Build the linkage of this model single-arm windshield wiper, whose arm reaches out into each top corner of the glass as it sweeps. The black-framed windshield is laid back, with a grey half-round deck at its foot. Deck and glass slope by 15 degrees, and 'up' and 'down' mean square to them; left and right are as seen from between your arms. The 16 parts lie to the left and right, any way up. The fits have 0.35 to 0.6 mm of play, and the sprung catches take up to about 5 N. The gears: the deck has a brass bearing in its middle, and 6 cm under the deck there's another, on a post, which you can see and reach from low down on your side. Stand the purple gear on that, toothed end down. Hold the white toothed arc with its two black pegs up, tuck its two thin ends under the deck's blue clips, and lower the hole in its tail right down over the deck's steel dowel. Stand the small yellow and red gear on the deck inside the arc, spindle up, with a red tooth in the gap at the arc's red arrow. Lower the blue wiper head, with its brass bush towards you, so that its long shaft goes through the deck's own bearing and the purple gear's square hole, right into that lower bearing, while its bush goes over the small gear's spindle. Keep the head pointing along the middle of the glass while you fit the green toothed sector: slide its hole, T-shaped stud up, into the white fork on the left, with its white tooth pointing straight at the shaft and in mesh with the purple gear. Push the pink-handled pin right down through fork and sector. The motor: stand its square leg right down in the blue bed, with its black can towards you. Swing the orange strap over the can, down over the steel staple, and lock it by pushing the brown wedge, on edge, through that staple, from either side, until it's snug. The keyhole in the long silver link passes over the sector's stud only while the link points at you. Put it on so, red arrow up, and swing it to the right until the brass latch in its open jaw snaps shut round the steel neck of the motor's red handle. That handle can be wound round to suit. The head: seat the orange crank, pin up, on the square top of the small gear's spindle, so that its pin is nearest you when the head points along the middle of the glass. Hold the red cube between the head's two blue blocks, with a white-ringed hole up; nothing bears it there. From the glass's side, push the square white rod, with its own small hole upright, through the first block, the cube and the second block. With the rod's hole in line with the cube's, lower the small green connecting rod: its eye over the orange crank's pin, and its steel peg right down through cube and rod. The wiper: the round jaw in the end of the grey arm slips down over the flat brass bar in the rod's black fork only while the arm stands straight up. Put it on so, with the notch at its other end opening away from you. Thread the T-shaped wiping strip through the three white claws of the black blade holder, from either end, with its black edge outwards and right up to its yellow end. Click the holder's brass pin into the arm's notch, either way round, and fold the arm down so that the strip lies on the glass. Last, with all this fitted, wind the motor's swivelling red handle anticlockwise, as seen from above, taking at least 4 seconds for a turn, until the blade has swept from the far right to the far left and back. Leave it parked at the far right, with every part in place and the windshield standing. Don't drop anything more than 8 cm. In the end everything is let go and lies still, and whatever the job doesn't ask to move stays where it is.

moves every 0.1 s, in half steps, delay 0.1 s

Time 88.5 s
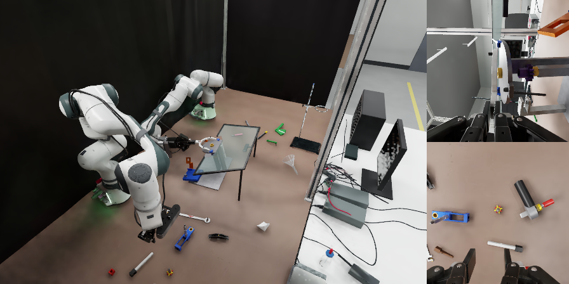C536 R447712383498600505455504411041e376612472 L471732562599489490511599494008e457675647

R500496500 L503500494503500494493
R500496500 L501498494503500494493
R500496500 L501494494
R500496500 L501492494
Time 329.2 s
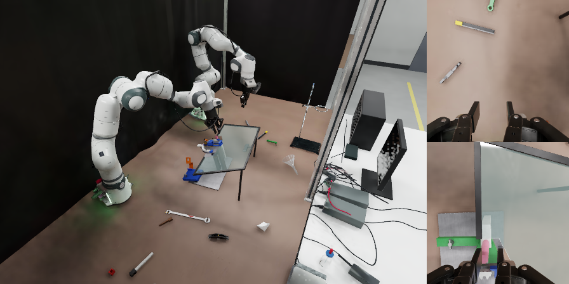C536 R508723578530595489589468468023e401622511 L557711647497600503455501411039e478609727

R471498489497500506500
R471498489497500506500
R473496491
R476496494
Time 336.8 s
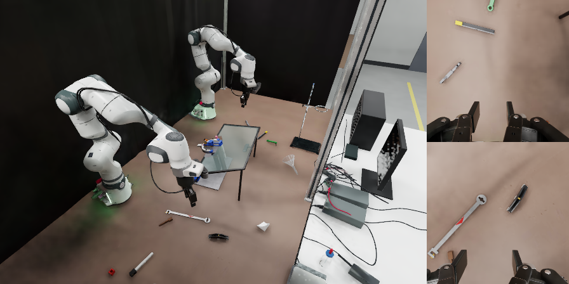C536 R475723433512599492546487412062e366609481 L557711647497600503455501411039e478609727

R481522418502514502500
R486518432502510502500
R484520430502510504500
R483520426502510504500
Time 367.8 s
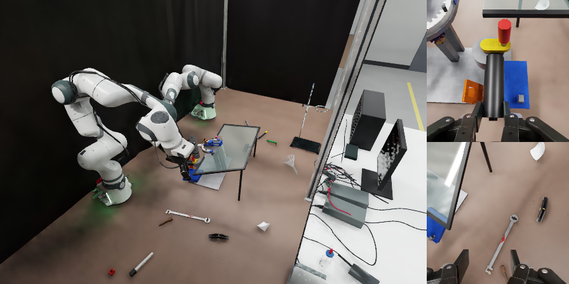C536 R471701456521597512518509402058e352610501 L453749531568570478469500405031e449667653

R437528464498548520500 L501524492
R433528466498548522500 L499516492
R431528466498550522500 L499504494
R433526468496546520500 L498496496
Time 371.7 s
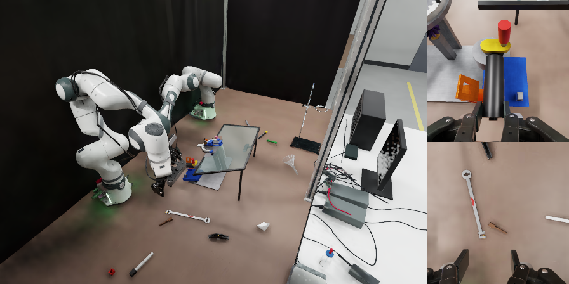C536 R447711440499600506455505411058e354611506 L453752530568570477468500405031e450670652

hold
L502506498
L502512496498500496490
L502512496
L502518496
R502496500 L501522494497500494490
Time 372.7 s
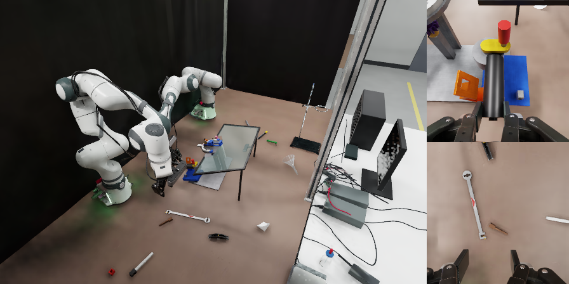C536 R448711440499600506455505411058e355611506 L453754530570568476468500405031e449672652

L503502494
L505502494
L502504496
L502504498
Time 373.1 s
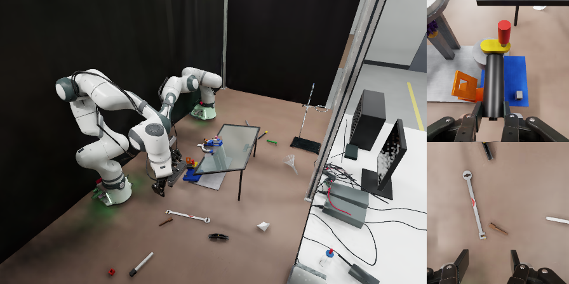C536 R448711440499600506455505411058e355611506 L454754530570567476468499405031e449673652

hold
hold
hold
hold
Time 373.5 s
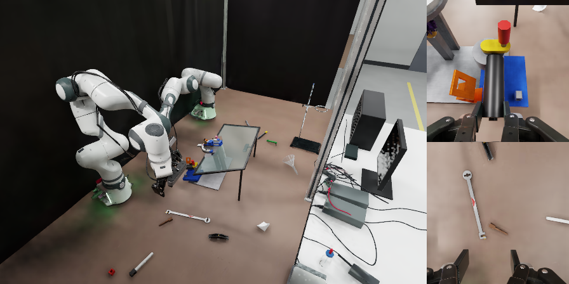C536 R448711440499600506455505411058e355611506 L454755529571566476468499405031e449674652

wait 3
L500504502
L502506502
L502508502
L502512500
L504514500
L504516500
L504516498
L504516498
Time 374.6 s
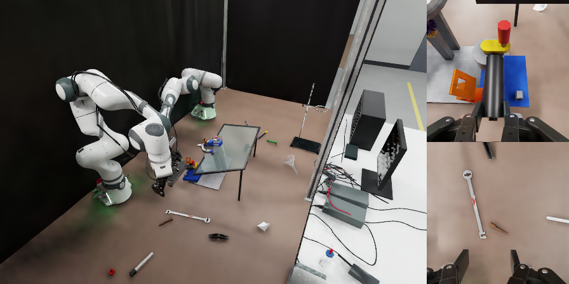C536 R447711440499600506455505411058e355611506 L454756530571566476468500405031e449675652

L502514498
L502514498
L502514498
L502514498
L502514498
L502514498
L502512498
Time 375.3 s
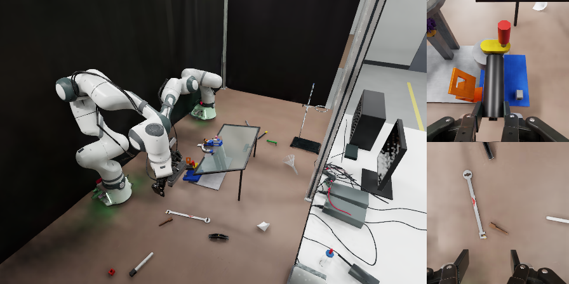C536 R447711440499600506455505411058e355611506 L454756530571566476468500405031e449675652

L502508498
hold
hold
L498496500
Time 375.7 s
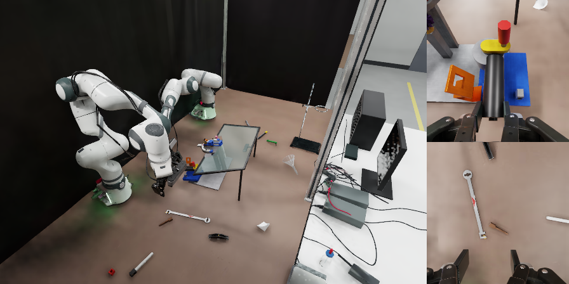C536 R447711440499600506455505411058e355611506 L455758529571566476468500405031e449676651

L498496500
L498496500
L500496502
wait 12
L500504502
L502506500502502502490
L502510500
L504514500
L504518500
L506522501
L506526499
L506530499
L506530499
L506528499
L506526499
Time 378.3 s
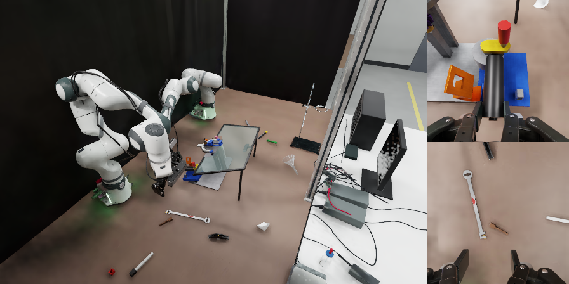C536 R447711440499600506455505411058e355611506 L455758529570567476468499405031e449676651

L506524499
L506524499
L506524499
L504522498
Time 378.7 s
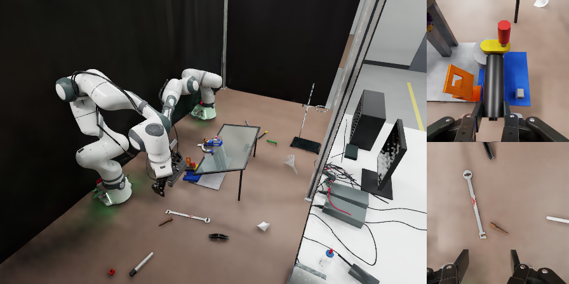C536 R447711440499600506455505411058e355611506 L455759529570567476468499405031e449676651

L504516498
L502510498
hold
hold
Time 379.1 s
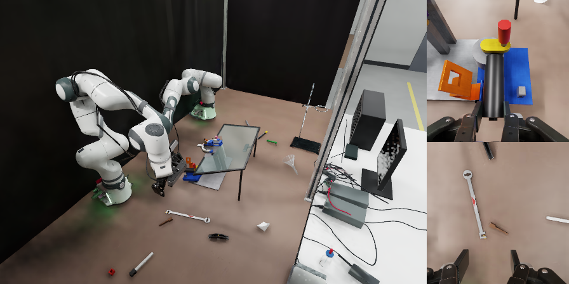C536 R447711440499600506455505411058e355611506 L455761529569568476467499405031e450676651

hold
hold
L500500500500500498526
L500500500500500498526
L500500500500500498526
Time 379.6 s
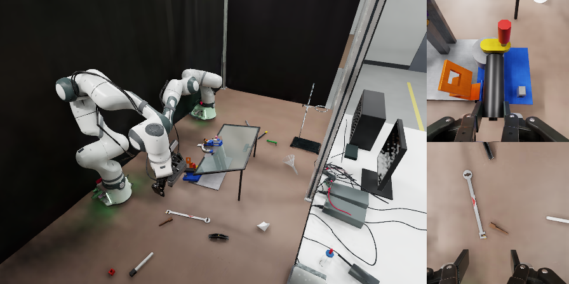C536 R447711440499600506455505411058e355611506 L455761529569568476468499405034e450676651

L498498498498500498519
L494494495498500498507
L494490495
L494490495
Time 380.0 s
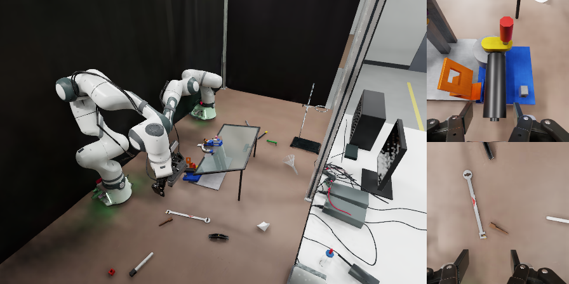C536 R447711440499600506455505411058e355611506 L456762529570568476468500405057e450677651

L496494498
hold
hold
hold
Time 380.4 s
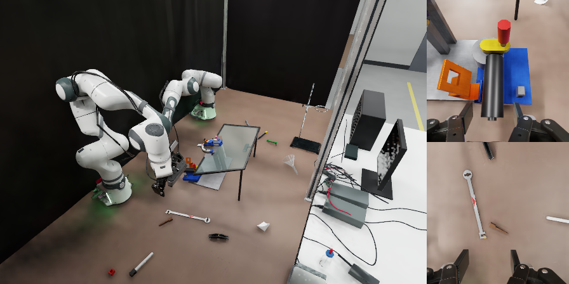C536 R447711440499600506455505411058e355611506 L455762529570567476468499405057e450678651

hold
L491488505
L481480508
L464462515
L452450520
L462456517
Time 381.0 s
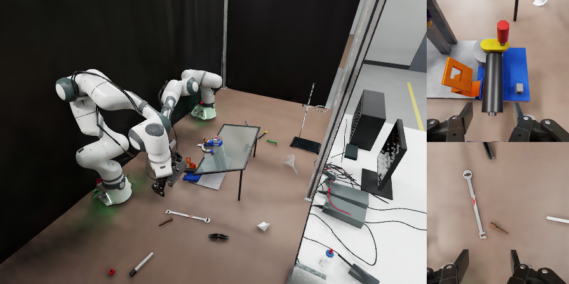C536 R447711440499600506455505411058e355611506 L452759530570567475468499405057e449678651

L477468514
L495482510
L505490507
L507492507
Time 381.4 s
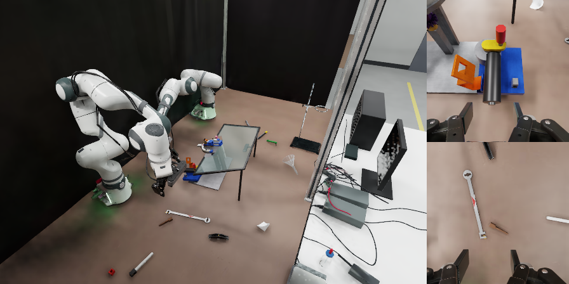C536 R447711440499600506455505411058e355611506 L448756531571566475467499406057e447677652

L505494507
L503496508
L501498510
L497502510
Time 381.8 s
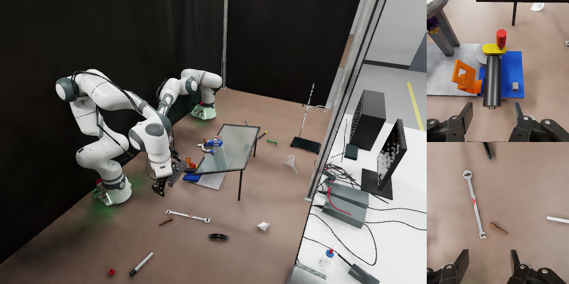C536 R447711440499600506455505411058e355611506 L449754530571566475468499405057e447676652

L495504508
L494506503
L494506501
L496504498
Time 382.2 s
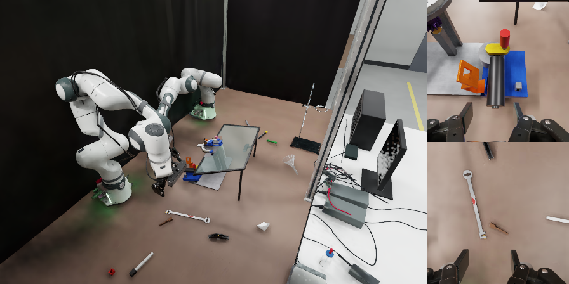C536 R447711440499600506455505411058e355611506 L449754532571567476468500405057e447675653

L498502496
L498502496
L500502496
hold
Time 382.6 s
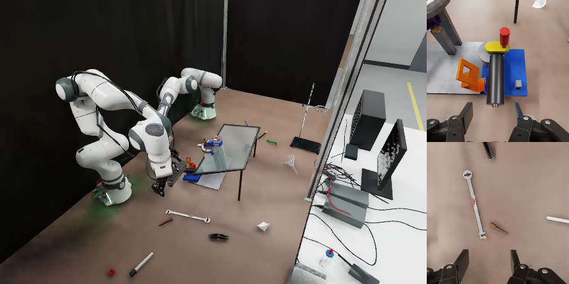C536 R447711440499600506455505411058e355611506 L448755532570567476468500405057e447674653

hold
hold
L499486512510514503460
L497472528518528504460
L500460544526538504460
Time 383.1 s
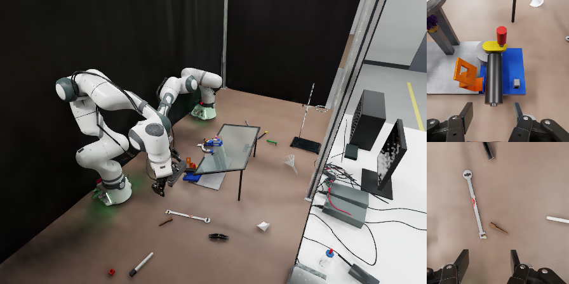C536 R447711440499600506455505411058e355611506 L448755531569568475464501407049e447672653

L503446558530542503460
L504442565530544501475
L506444565530546499484
L513454559530548499500
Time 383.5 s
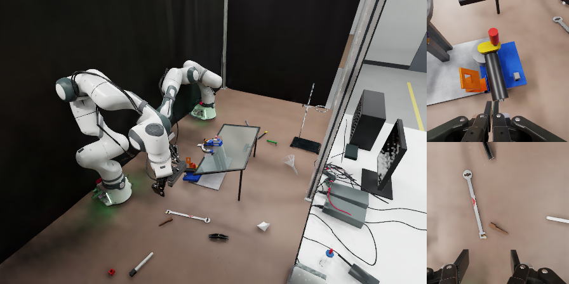C536 R447711440499600506455505411058e355611506 L447749536560575472446512417002e450656658

L517460552530548501500
L522466542528548501500
L527468535528550501500
L529472529528550501500
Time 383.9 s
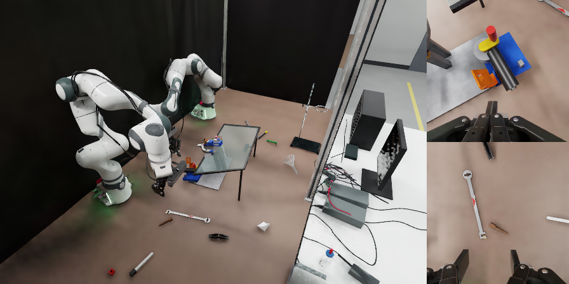C536 R447711440499600506455505411058e355611506 L448744543551581472428523435001e456643663

L532474527526550500500
L534476523526548500500
L534480523528548503500
L532484521528546503500
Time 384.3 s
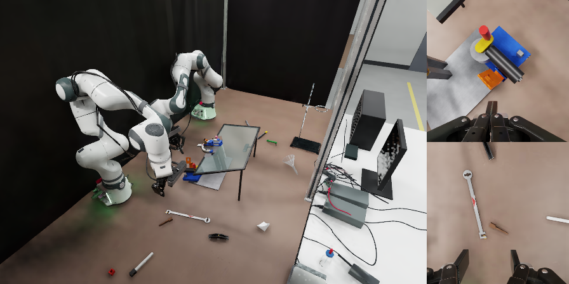C536 R447711440499600506455505411058e355611506 L453742546543586473414530459001e464635666

L530488519530546505500
L529494517530544505500
L529496515530544505500
L527500511530544505500
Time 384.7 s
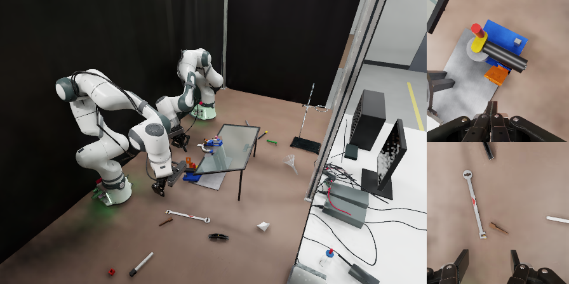C536 R447711440499600506455505411058e355611506 L458740549535591478407533486001e471631667

L525504508530546507500
L522506506530544507500
L520508506530544505500
L518520498528538503500
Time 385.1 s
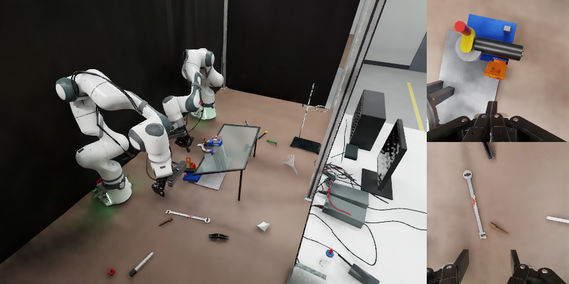C536 R447711440499600506455505411058e355611506 L462742550528595484406530514001e476630666

L517534490524532502500
L512550477516518501500
L507564469510508501500
L503566464
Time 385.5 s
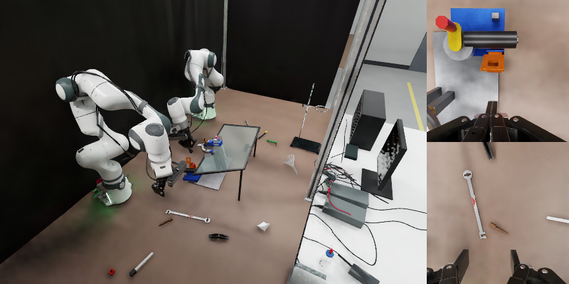C536 R447711440499600506455505411058e355611506 L466746552525596490409527531001e479631664

L499552464
L500542462
L501534464
L503530464
